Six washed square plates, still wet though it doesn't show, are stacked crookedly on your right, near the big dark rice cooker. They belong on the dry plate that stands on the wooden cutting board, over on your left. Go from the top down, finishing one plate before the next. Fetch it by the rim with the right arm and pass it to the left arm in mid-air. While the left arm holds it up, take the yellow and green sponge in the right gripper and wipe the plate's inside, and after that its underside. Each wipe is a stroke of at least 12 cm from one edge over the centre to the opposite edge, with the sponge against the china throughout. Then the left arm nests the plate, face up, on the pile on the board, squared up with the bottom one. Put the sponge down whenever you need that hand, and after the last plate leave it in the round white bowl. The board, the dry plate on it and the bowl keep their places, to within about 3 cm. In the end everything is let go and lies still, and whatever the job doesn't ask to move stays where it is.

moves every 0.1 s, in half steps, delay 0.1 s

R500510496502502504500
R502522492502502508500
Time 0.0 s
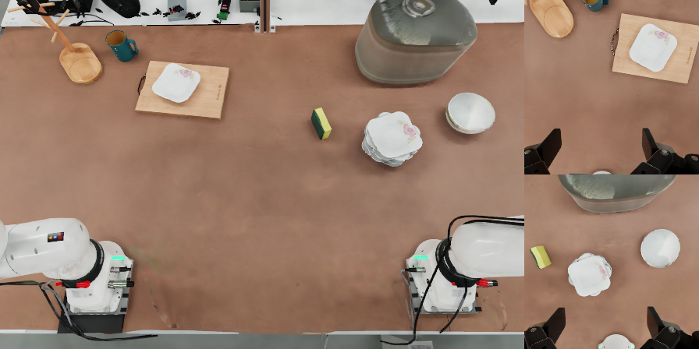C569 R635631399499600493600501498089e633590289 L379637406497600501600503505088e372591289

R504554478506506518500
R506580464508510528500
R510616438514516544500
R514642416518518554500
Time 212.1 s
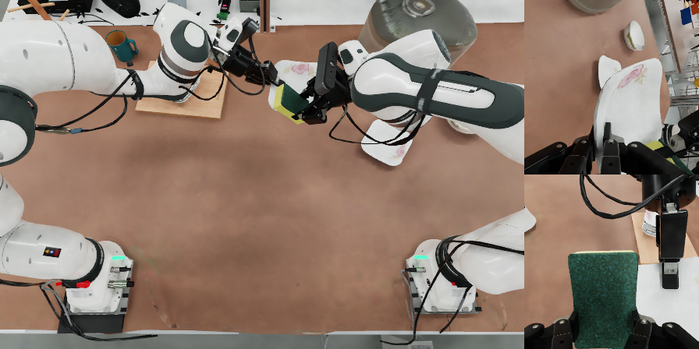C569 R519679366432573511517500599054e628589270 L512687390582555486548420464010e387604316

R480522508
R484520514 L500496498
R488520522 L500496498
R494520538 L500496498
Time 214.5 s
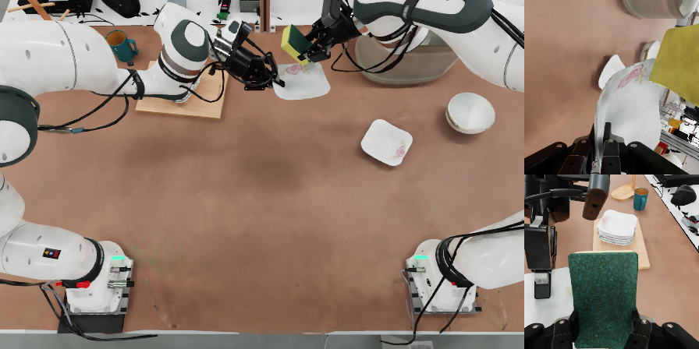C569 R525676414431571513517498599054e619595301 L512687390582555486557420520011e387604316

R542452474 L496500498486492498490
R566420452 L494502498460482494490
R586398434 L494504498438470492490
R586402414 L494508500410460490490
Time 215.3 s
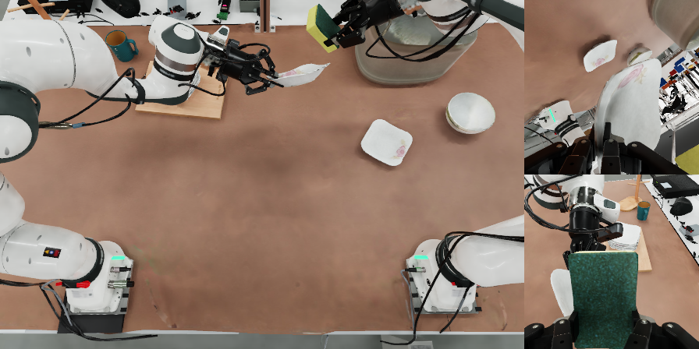C569 R539652399429570512516499599054e628590281 L512684389593533483531457585011e386605319

R447556374 L500518502362468483490
R427568376 L500514502358474483490
R421568376 L500512502358480483490
R423562382 L500510500356490483490
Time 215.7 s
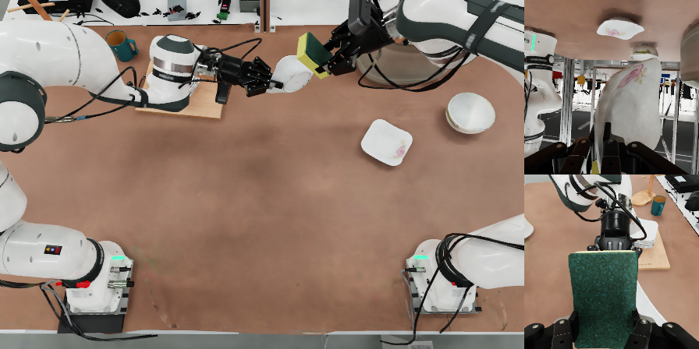C569 R529659381431572510514500599054e630589271 L512684390597513482515524596011e384610325

R430558386 L502508498356496483490
R442556406500504504490 L502506500354504483490
R452554424500504504490 L502504502354510481490
R468550452498504504490 L504502504356518481490
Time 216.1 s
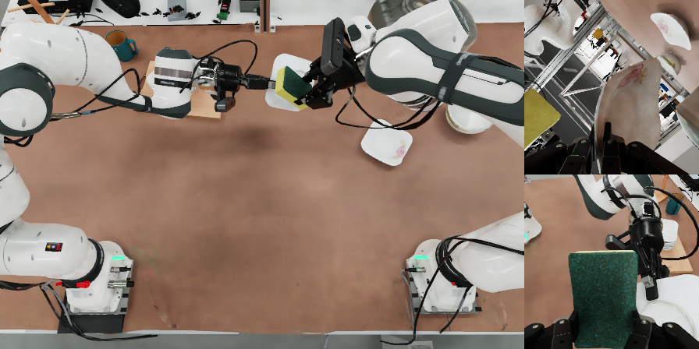C569 R518667365432572511514499599054e630589266 L511685388598493481517582555011e381617333

R478544472498504504490 L504498508358522479490
R488534490498504506490 L504498510372524479490
R490528498498504506490 L504496512384524479490
R492524500 L504496510414518482490
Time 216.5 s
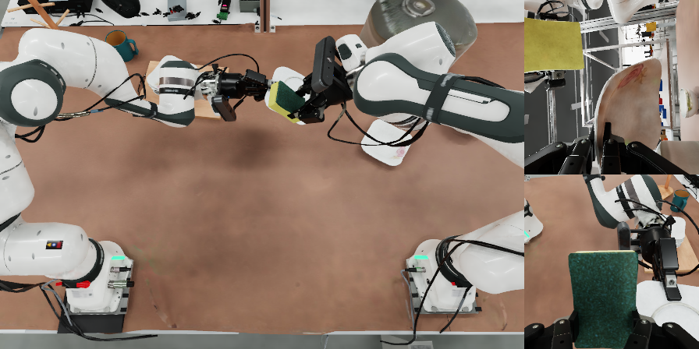C569 R516671362432572511516500599054e630589266 L512686388595473482525596490010e380625340

R492520502 L502494510436514486490
R490518502 L502492508462508490490
R490518502 L500488506476504492490
R490518502 L500488504486502492490
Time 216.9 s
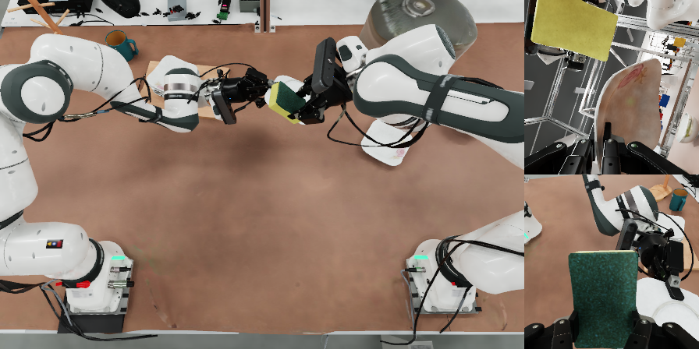C569 R516672362432572511516500599054e630589266 L512686389593466484527590467010e379630343

R490518502 L500490502488502494490
R492516502 L500492500490502494490
R494512502 L500494500490502494490
R496506502 L498496500494500494490
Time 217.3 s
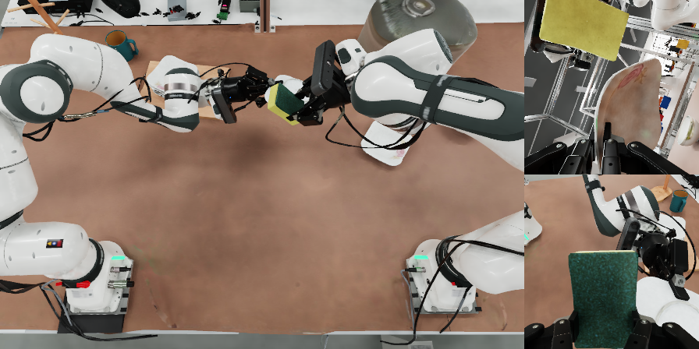C569 R515673362430571511516500599054e629589266 L512685389592465485528589465010e378630343

hold
R498496502 L500504500
R500494502 L500506496
R500494502 L502504494
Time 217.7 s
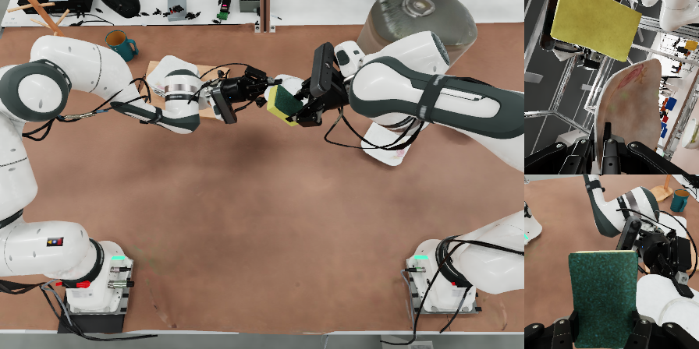C569 R515674362430571511516500599054e629589267 L511684390591461487531587462010e377632345

R500494502 L504502494
R500494502 L502502494
R500494502 L502504496
R500494502 L502504496
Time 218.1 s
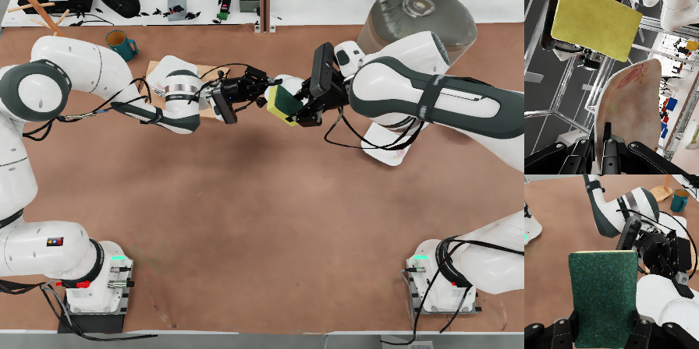C569 R515674362430571511516500599054e629589267 L512684390591461486531587462010e377633345

R500494502 L502504496
L502504496
hold
hold
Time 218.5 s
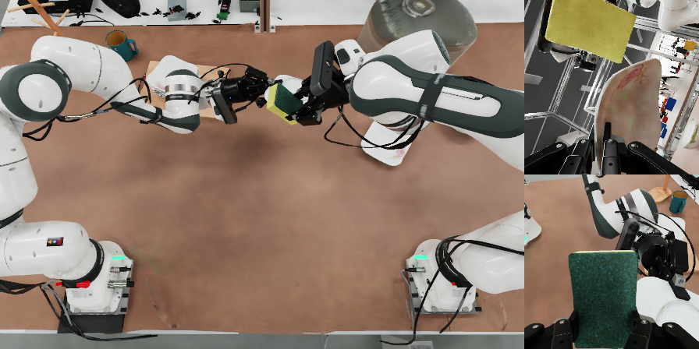C569 R515674362430571512516500599054e628589267 L512685390591462486531588463010e377633345

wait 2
R502520498
R504540500
R502558502
R500574506
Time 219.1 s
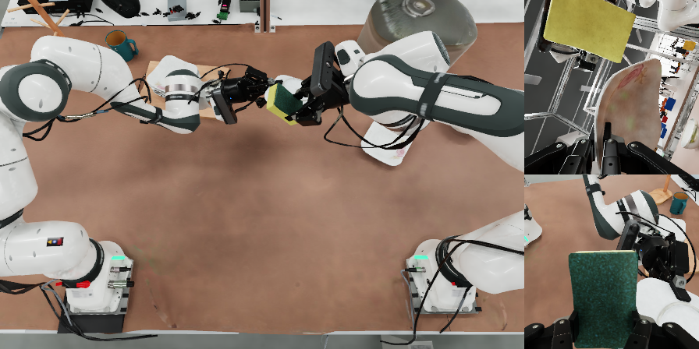C569 R514675362429570511516500599054e628589268 L512685390591462486530588463010e377633345

R500562506
R498546504
R504528512
R508518522 L498496500504500498490
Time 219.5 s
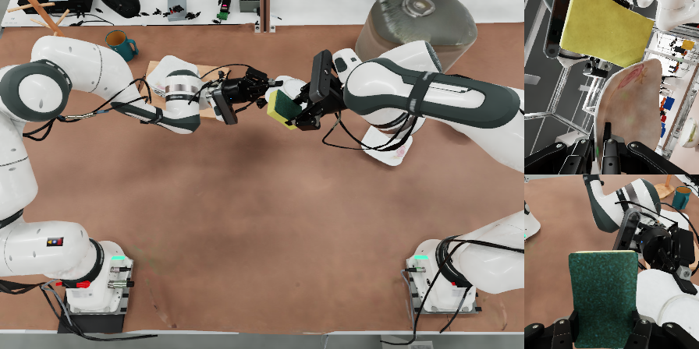C569 R515681363429570511516501599054e626589271 L512686390592463486530588464010e377633345

R518512540 L498494500510496498490
R530506558 L498494498516494496490
R534508572 L498496498522492496490
R532512576 L498496496524492496490
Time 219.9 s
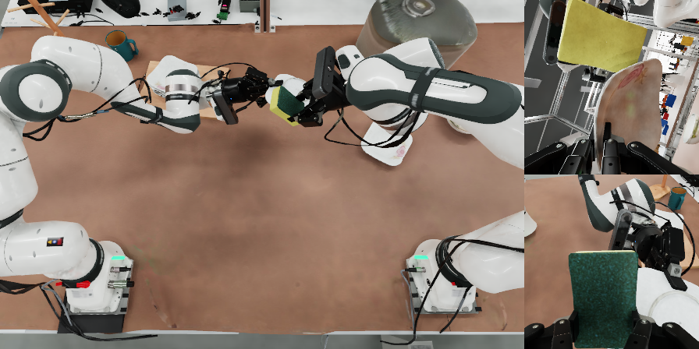C569 R518680368429569512517500599054e626589272 L512685390592463486532590471010e377633345

R528520584 L498496496522492496490
R524526590500496494490 L498496496520494496490
R520530598498496494490 L498496496518494496490
R516532602498496494490 L496496498516494496490
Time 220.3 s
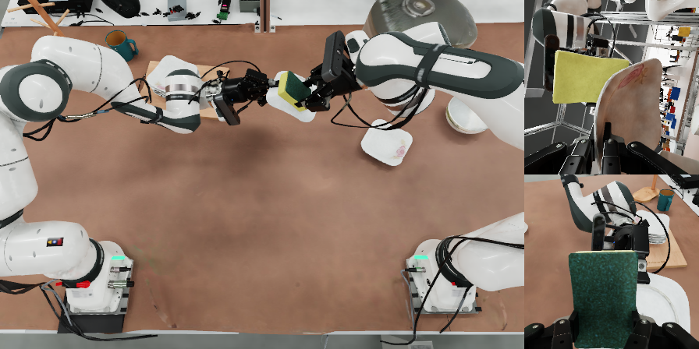C569 R522680378428569513518500598054e625589277 L512685390592463486534592481010e377633345

R514530606498496494490 L496496498514496496490
R514526608498494494490 L496496498512496496490
R512520606498494492490 L496496498518494496490
R510514604498496494490 L496496500524492496490
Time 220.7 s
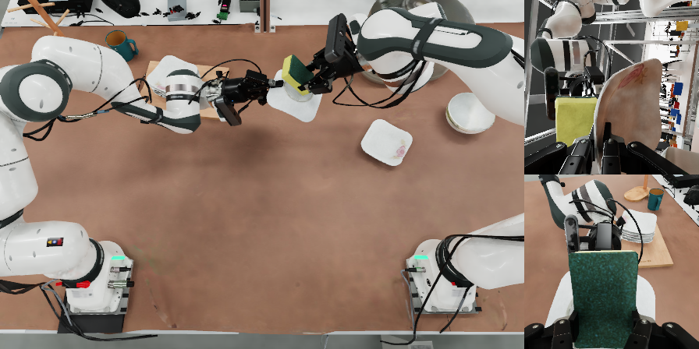C569 R525681394428569513518500598054e622591288 L512685390592463486536593490010e377633345

R502514598498496494490 L496496500530488494490
R496516590498496494490 L494496500534488494490
R490522586498496492490 L494498498534488494490
R486526584498498492490 L494498498532488494490
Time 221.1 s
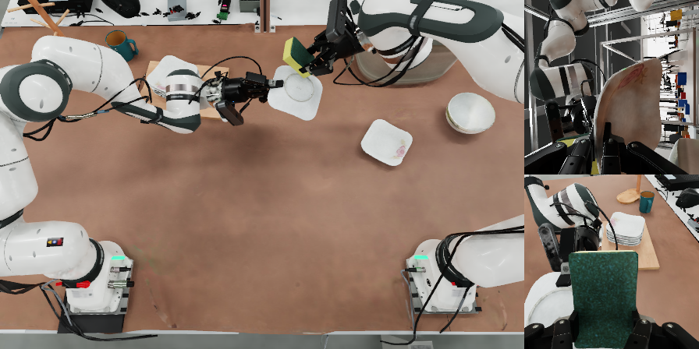C569 R525680407428568513516499599054e620594298 L512685390592463486538592507010e377633345

R488518578496498492490 L496496498528490494490
R490510572494500492490 L496496498524492496490
R498492562494500492490 L496496498516494496490
R506480552494500492490 L496498498508498498490
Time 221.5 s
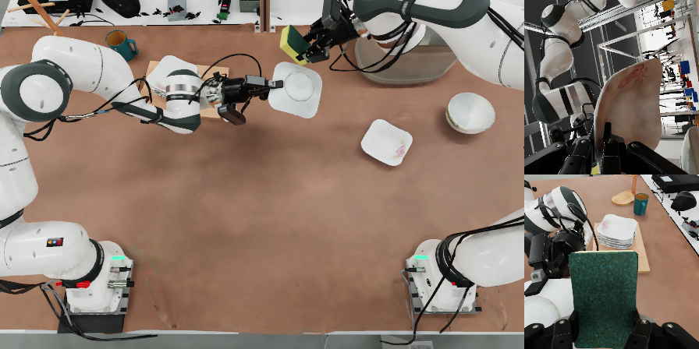C569 R523678417428568513516498599054e618597305 L513685390592463486539590521010e377633345

R522488536494500492490 L488498502512498504490
R538502522494502492490 L480500506518498508490
R576520514494502490490 L458502514542496522490
R610530508494502488490 L438504520562496536490
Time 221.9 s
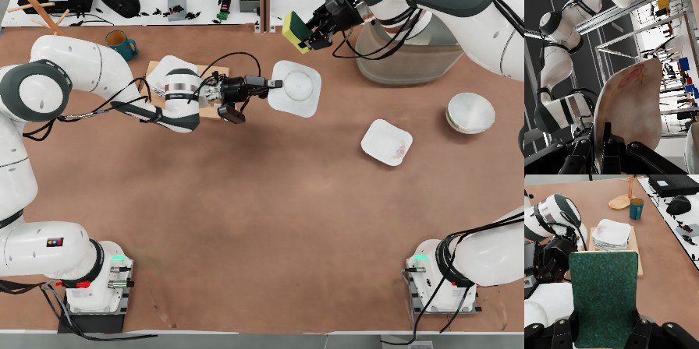C569 R527674422427568512516499599054e619598307 L511685390593466484537588529010e377629343

R634558495494500478490 L414506532588494552490
R648586477494498468490 L394504540606492564490
R632634449492498450490 L378504539616500569490
R608668428488498436490 L370508535620508571490
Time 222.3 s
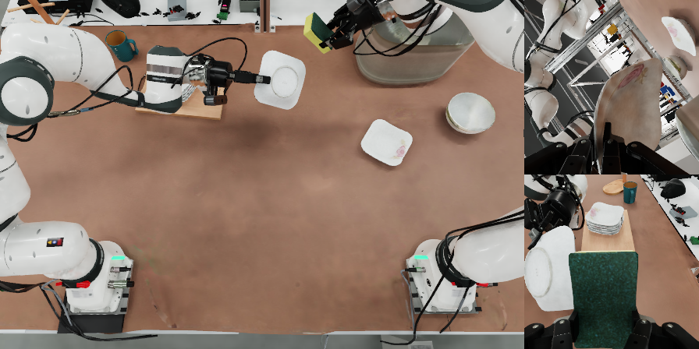C569 R546683424435575511516500599054e621597308 L499687397597503477515570570010e376617333

R586696416486500426490 L366516531620520569490
R572706416488502422490 L368524533618530567490
R564712424490502422490 L364532539616536559490
R564714434490502424490 L360536545618540551490
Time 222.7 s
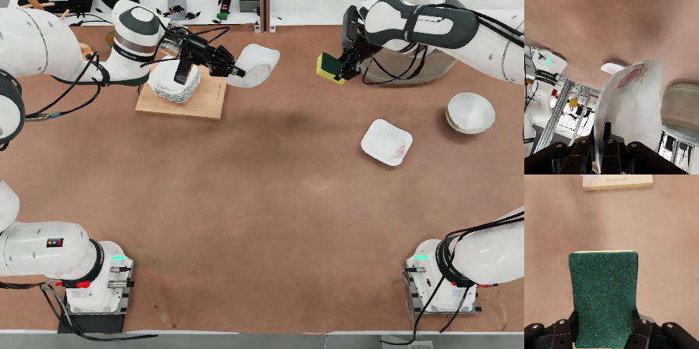C569 R558711412467594503515502599054e619599309 L480688403584550481512518598010e376604319

R556706452494502436490 L342544555622538539490
R550694468496502446490 L328550557622534531490
R536634486500502464490 L362542533586524522490
R526610496502500476490 L352546533582516526490
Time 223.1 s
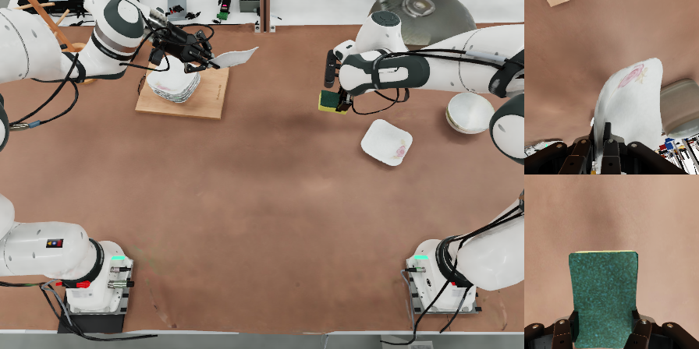C569 R565739404493600498516503599054e612604316 L458694414572569504532462587010e376598310

R516562506504500484490 L392528522558508518490
R514564510506500488490 L384530531566506518490
R510546510506500488490 L400524522554504514490
R508554510506500490490 L366538537558492522490
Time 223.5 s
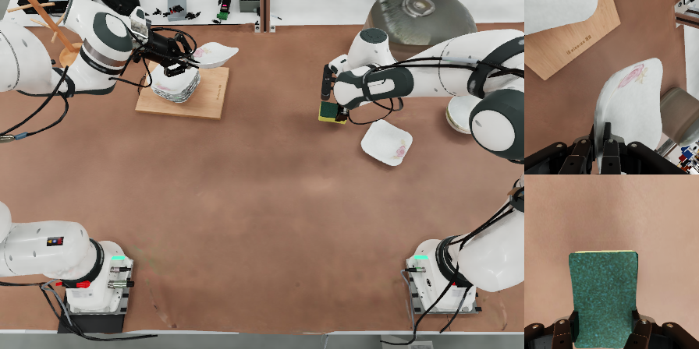C569 R566748403496600497516503599054e609608321 L443699420566571524542439567010e375596305

R506560508506500490490 L342550547558478526490
R504550510506500490490 L366542535544478522490
R504542508506500490490 L374560527528470520490
R504534508504500490490 L382574531518460514490
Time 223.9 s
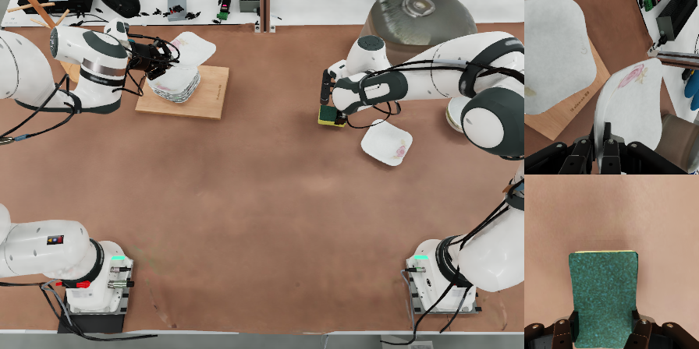C569 R566754403496600498516503599054e608611323 L424706427554569548544428553010e374596305

R504524510504500490490 L404590530510462508490
R504518510506498490490 L428604526502468504490
R504516508506498490535 L458590524498480500490
R504514508506500490535 L472570526498486500490
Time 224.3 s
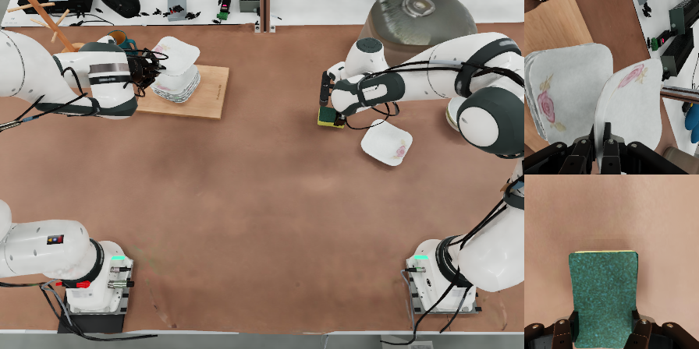C569 R566755404496600498516503599054e607612324 L413717428543568559538427556010e373598310

R504514506506500490535 L480544522498490500490
R504514506506500490527 L486524518500492500490
R502514504504498492515 L490512512500492500490
R502512504 L490508508500494500490
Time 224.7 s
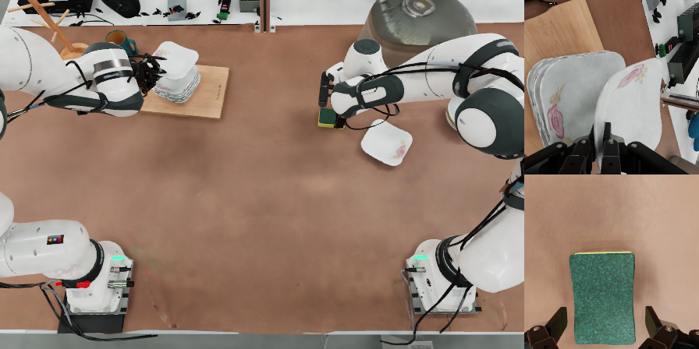C569 R566756404499600499516501599088e606612324 L412721430543568560537427557010e372601315

R502506504 L490510506498494500490
R504502504 L490510504
R504498504 L492510504
L496510504
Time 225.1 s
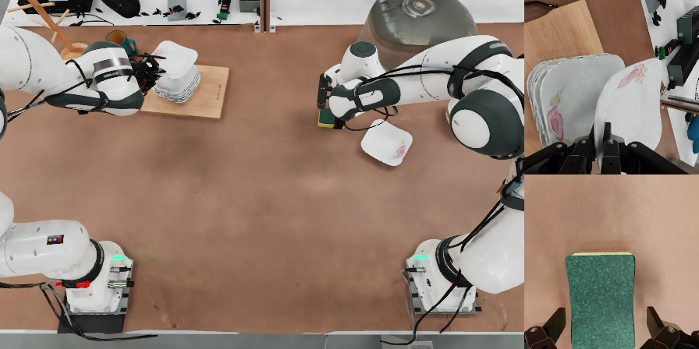C569 R567757405501600500516500599088e605613325 L411722431542568560536427558010e372601315

L498508504
L500504502
R500498496
R500498496
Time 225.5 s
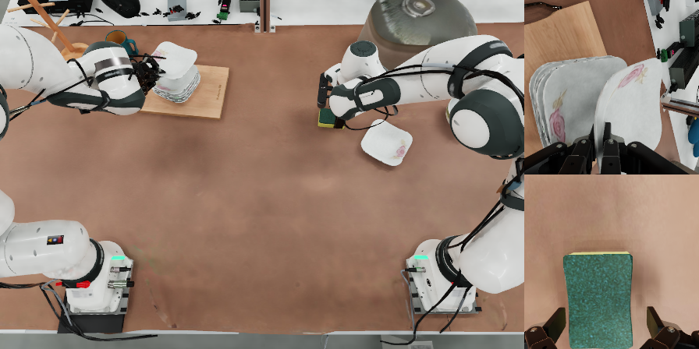C569 R567757405501600500516500599088e605613325 L410723431541569560536427559010e372602316

R500498496
R500498496
R500498496
R500498496
R500490496 L500506498
R500482496 L500512496
R500462492502504498500 L500530496
R500442488504506496500 L502546496
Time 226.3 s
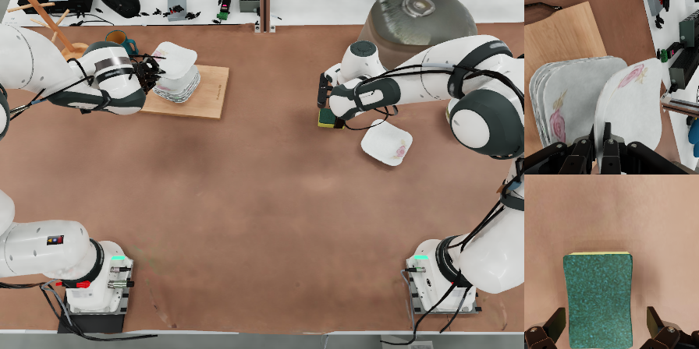C569 R567756405501600501516499599088e605612323 L410724431541568561536427558010e372602317

R504428470516518488500 L504554498500502498490
R508422450526528480500 L506554502
R512438426534538472500 L506540506
R508456420534536478500 L504522508
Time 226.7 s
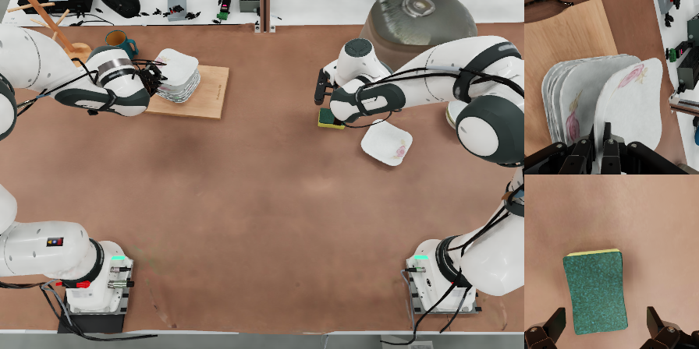C569 R567748404512599511527486595088e604608317 L410731429540569560537428559010e372604320

R510472416536538478500 L504510508
R514482430532532484500 L506502508
R520490430536538478460 L506500506
R520490440532534480460 L506500504
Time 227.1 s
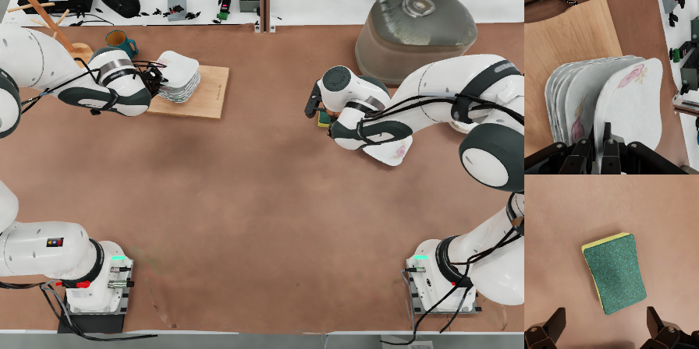C569 R567745394528592527540464584087e599604306 L410733430540569560537428559010e372605322

R520488428540544472460 L506500504
R516488440532536478460 L504502502
R516490428544546468464 L504498504500500496514
R520494418556556460473 L504496506500500496508
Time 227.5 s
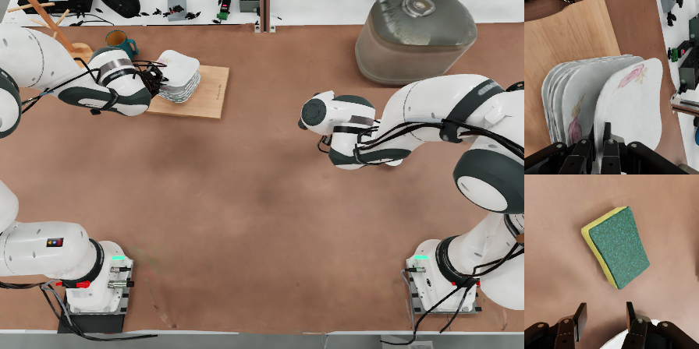C569 R568744384546581536550443565036e592605299 L410732431541568560536427558010e372605322

R524502416562562454484 L500492498500500498508
R518510424564560452500 L496490490
R520528450554550460500 L488484476
R530544464542544468500 L480478464
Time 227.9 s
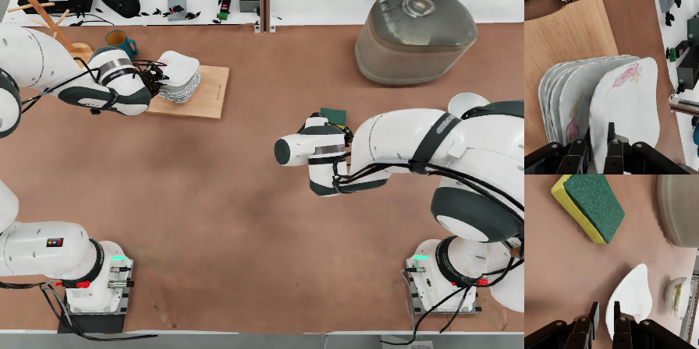C569 R573742371573555540548416526020e581612293 L411732431541568560536427558018e372605321

R538552484524532480500 L472466448
R542550498512524488500 L464456436
R534538500502516494500 L462434428
R528526498498514498500 L464416426
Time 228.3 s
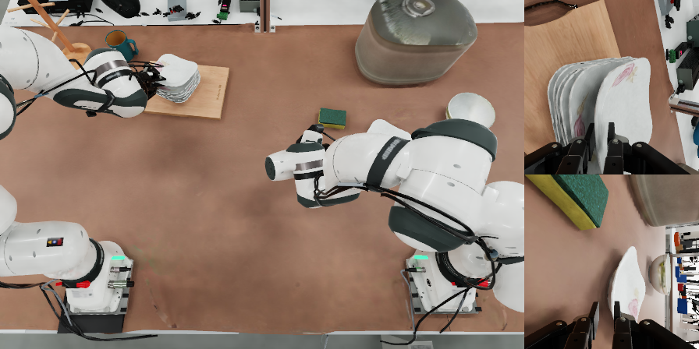C569 R578749370582542539542410510020e571621292 L407729427541568561535427558018e372602316

R516516492496512502500 L470402430
R510512490496510504500 L478396434
R506510488496510504500 L484410442
R504510486496508504500 L488430448
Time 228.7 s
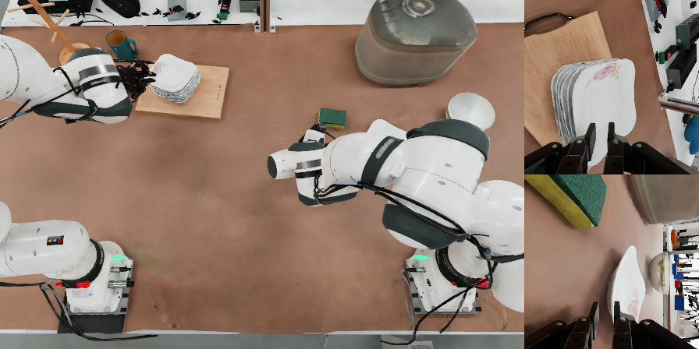C569 R579749371583541538541409509020e570623293 L404717423541567562534426557018e372596306

R504510486496508504500 L490462454
R504510486496508504500 L490488462494504502500
R504510488496506502500 L490502468494504502500
R502508494 L490508472494502502500
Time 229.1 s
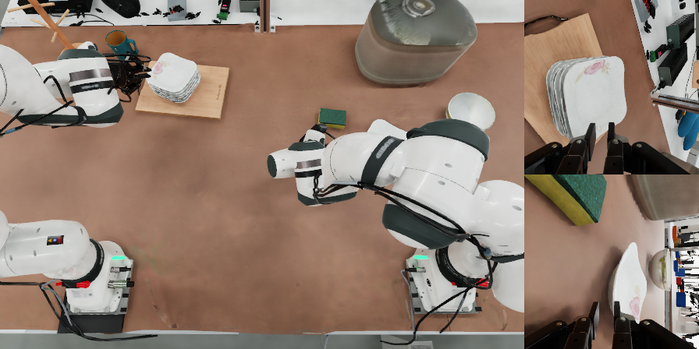C569 R580750370583543535542410508020e570623293 L404709421542566562535425557018e373593297

R500506496 L490506474494502500500
R500504500 L492506476
L492502478
L494496484
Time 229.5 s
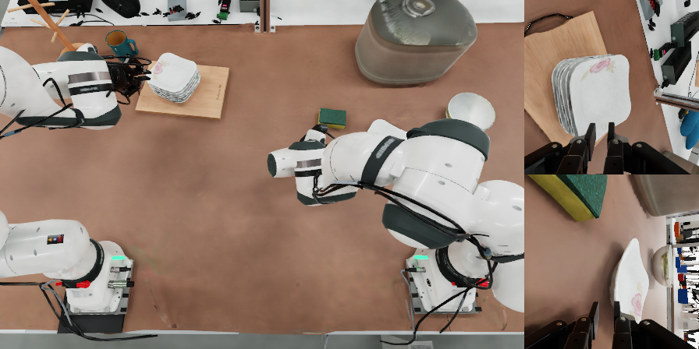C569 R580750370583543534543410508020e570623293 L403711419542568560535426558018e373593296

L498494490
L502494496
hold
hold
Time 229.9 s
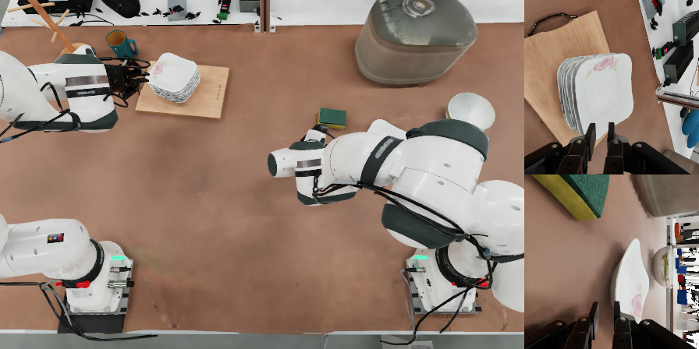C569 R580751370583543534543410509020e569623293 L403710417542568560535427558018e373592294

L500502504
L500504504
L500504504
L500504504
L500504504
L500504504
L500504504
L500504504
R508498502 L500504504
R514498506500502500500 L500504504
R530502512 L500502504
R544506518502504500500 L500502504
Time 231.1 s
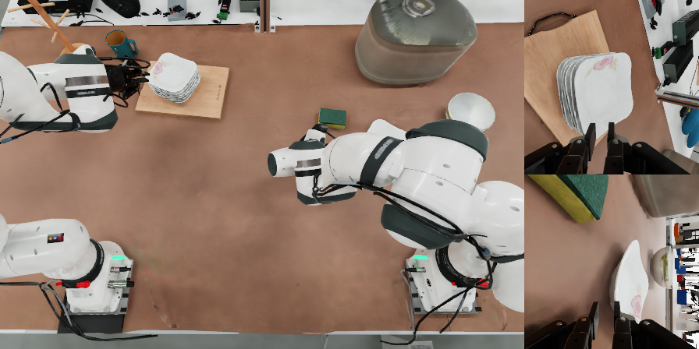C569 R581750371584543534542410509020e569624293 L403710417542568560535427558018e374592294

R554510520 L500502504
R560512518 L500502504
R550512514 L500500504
R540508510 L500500504
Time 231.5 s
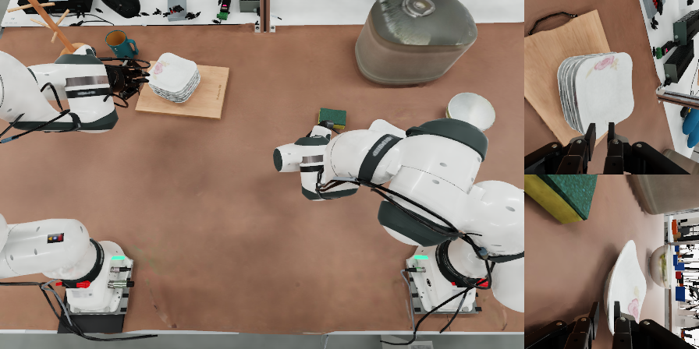C569 R587751373585542532542410507020e569624295 L403710417542568560535427559018e373592295

R526506506 L500498504
R516504504
R512504504
R510502504
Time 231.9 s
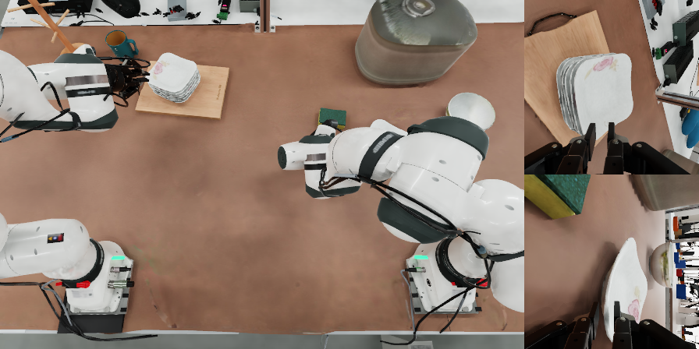C569 R589752374585542531542410507020e569624295 L403710417542568560535427558018e373592295

R510502504
R512502504
R512502504500494500480
R510500504500496500480
R506500500502498502481
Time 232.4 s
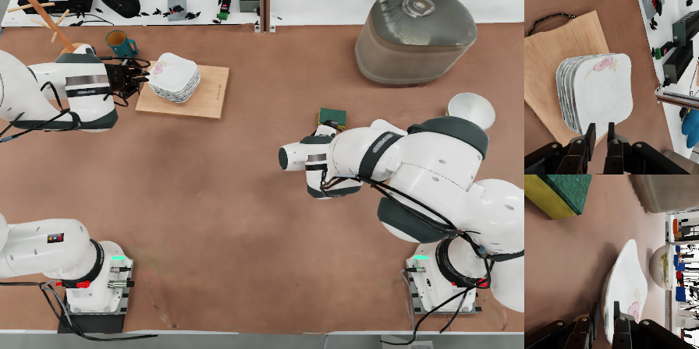C569 R590753375585542533542409508009e569625296 L403710417542568560535427558018e373592295

R502498498502500502491
R500498496502500502491
R498496494500500502491
R498496494
